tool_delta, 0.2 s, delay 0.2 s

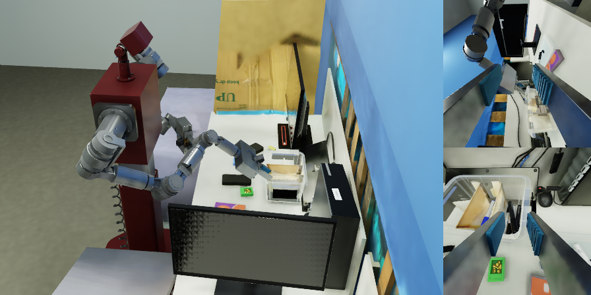R 187 1158 1505, 75 66 8, 4 8 -100, 29. L -112 1133 1640, 43 0 -90, 0 100 0, 42. Camera 1314, 0 56 83, 100 0 0

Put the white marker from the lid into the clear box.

R499535490493504501499 L500500500500500500499
